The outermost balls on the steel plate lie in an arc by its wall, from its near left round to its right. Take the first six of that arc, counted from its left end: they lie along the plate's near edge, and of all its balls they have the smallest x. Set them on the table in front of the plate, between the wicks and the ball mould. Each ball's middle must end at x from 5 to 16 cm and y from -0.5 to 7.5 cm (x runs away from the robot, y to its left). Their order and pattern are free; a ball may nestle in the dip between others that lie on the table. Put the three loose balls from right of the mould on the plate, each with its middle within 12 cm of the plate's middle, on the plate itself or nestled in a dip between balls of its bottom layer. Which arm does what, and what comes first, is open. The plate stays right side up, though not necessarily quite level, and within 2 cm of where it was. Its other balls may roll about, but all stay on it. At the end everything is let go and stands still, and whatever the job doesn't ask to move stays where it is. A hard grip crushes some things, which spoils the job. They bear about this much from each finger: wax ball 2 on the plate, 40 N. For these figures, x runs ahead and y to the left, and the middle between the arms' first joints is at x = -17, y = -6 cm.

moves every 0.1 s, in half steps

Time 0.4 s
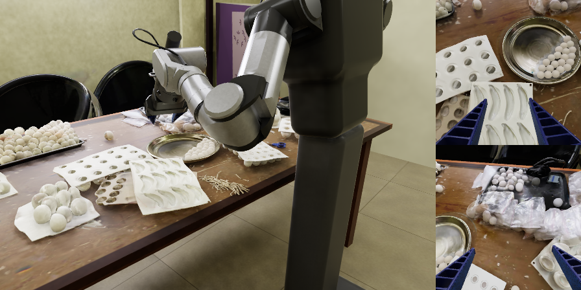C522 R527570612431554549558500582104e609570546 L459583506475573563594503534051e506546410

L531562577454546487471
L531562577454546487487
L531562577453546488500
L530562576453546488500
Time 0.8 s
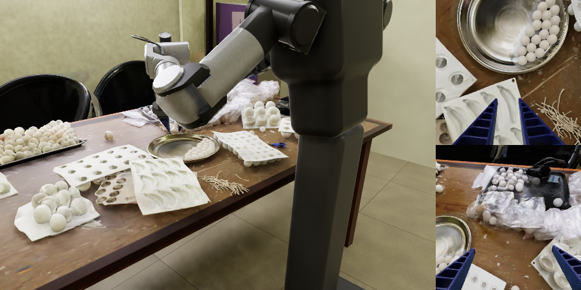C522 R527570612431554549558500582104e609570546 L466597521501592539600499500030e482542436

L531560577454546487500
L531562574452546487500
L527572562452544487500
L519582549452542487500e538454700
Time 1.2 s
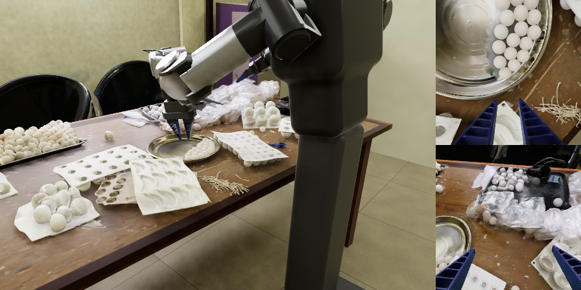C522 R527570612431554549558500582104e609570546 L472611535518598504593484468030e479539473

L505578521470522493500e538470628
L494574506486508500500e532492567
L496542493
L499512496
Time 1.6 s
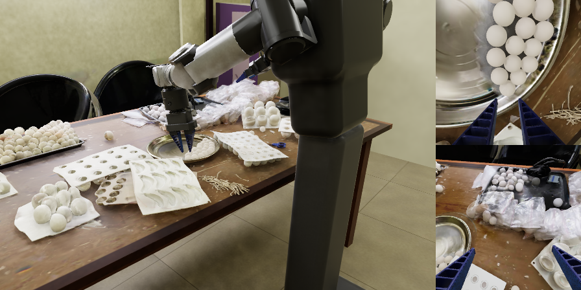C522 R527570612431554549558500582104e609570546 L473622537519598493591479463030e484537488

hold
hold
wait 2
L501512499
L503524497
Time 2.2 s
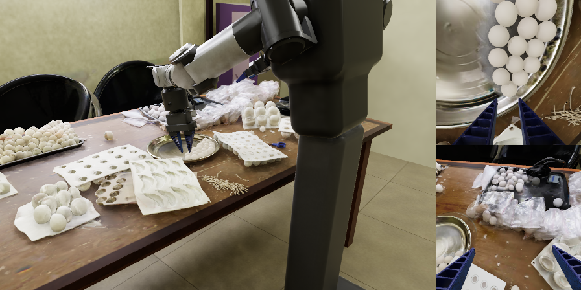C522 R527570612431554549558500582104e609570546 L472622537519598493591480463030e484537488

L507530496
L508528494
L507524496
L504520496
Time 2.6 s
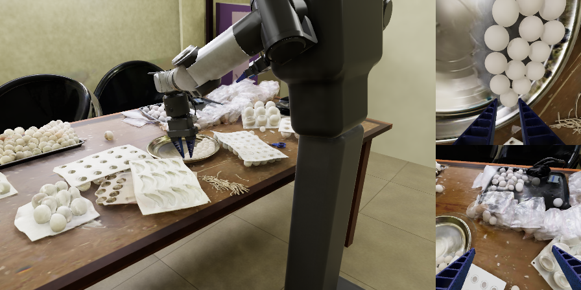C522 R527570612431554549558500582104e609570546 L473628536519598493591480463030e486539489

L504512496500498500494
L503506497500498500494
L501502499500500500488
L499500499500500500488
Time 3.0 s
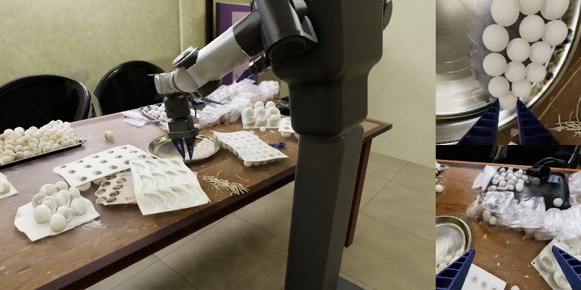C522 R527570612431554549558500582104e609570546 L474629536519598493591480464024e486539489

L500500497500500500488
L500500497500500500494
L501502499499500499494
L500478500499500499494
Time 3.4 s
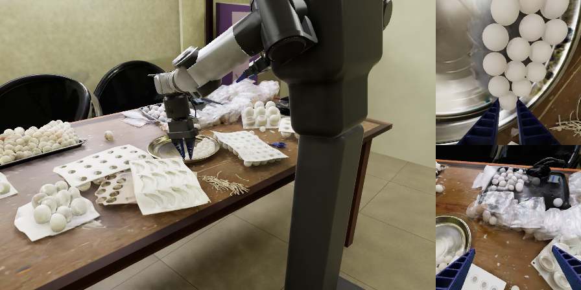C522 R527570612431554549558500582104e609570546 L474628536519598492591479464024e486539488

L500456500500500500504
L534448482503494500500
L573452459501488499500
L602474440501486499500
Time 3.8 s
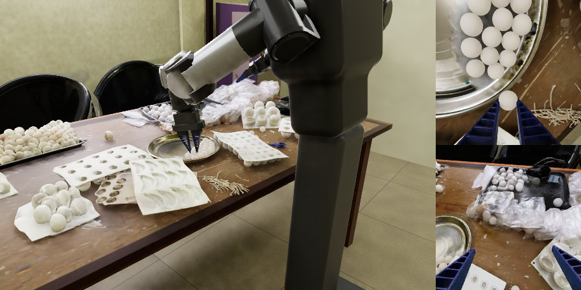C522 R527570612431554549558500582104e609570546 L482619530519598494594480472024e481542476

L613490437503484500500
L620504430501484499500e498526412
L619506431503482497500e503518422
L583532449501492499500
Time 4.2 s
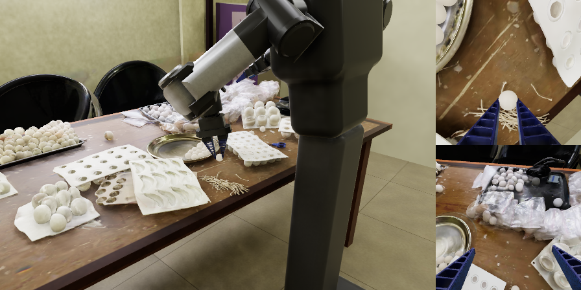C522 R527570612431554549558500582104e609570546 L505621517520598498597480485024e481547460

L549556469
L521550487
L510534493
L501516501500500500514
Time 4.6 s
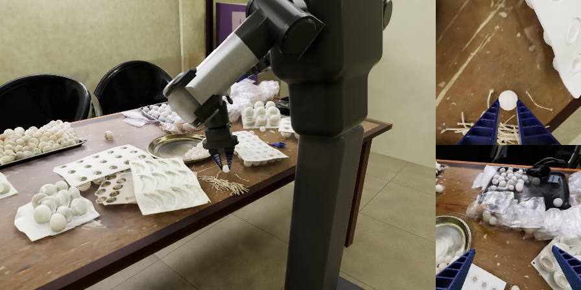C522 R527570612431554549558500582104e609570546 L509628514520598498597480485024e484551457

L503506500499500499506e493492504
Le492490503
L496500501
hold
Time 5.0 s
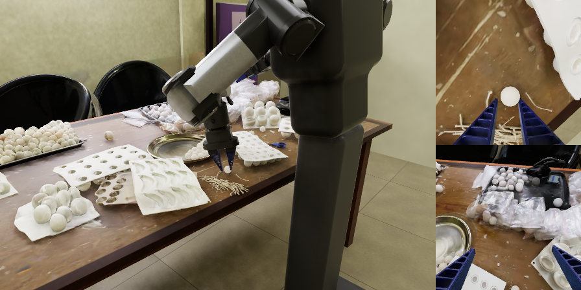C522 R527570612431554549558500582104e609570546 L509629514520598497597479485030e483550457

hold
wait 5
L497482500
L492464500
L462454522503498503500
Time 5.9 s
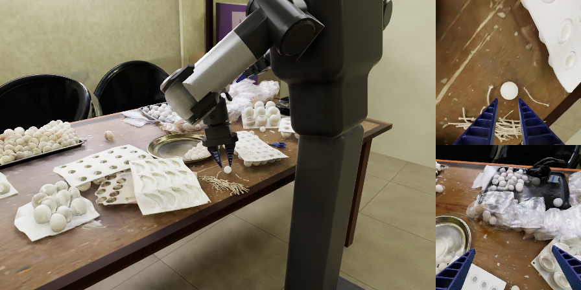C522 R527570612431554549558500582104e609570546 L509626514521598497597479485030e482549457

L441454541501494504500
L418474559502492507500
L408496572502492507500
L407504574500490506500e494470572
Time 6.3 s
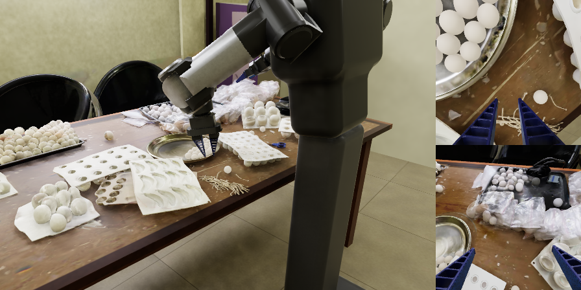C522 R527570612431554549558500582104e609570546 L492621527517598499598483489030e480543468

L408504572499490507500e501468576
L426504554499492507500
L448504539499494504500
L472502517
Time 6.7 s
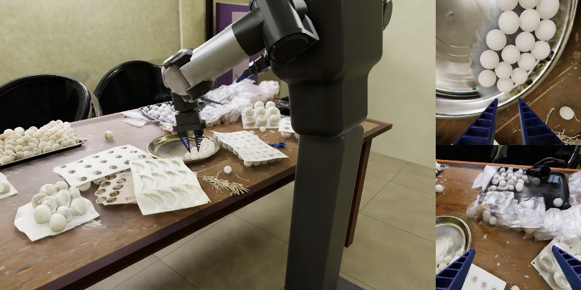C522 R527570612431554549558500582104e609570546 L479622538514599499599486493030e481539479

L490500507
hold
hold
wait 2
L503512500
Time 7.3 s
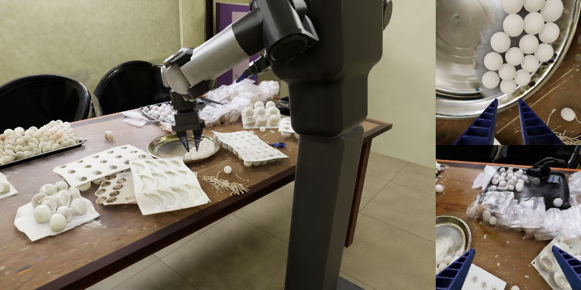C522 R527570612431554549558500582104e609570546 L478622538514599499599486493030e481539480

L503524500
L506530497
L506528494
L504524496
